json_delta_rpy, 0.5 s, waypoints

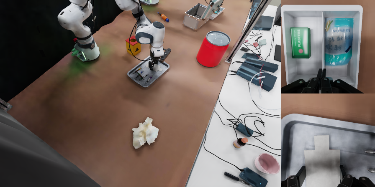R 498 -364 10, 0 0 -100, -3 -100 0, 68. L 658 645 41, 0 1 -100, 98 -21 -1, 2. Camera 841 -1129 868, -29 48 -83, 86 52 0

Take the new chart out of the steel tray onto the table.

{"right": {"position": {"x": 0.0, "y": 0.0, "z": 0.1}, "grip": 0.33}, "left": {"position": {"x": 1.2, "y": -0.2, "z": -1.5}, "rotation": {"roll": -0.5, "pitch": -0.4, "yaw": -0.5}, "grip": 0.22}}
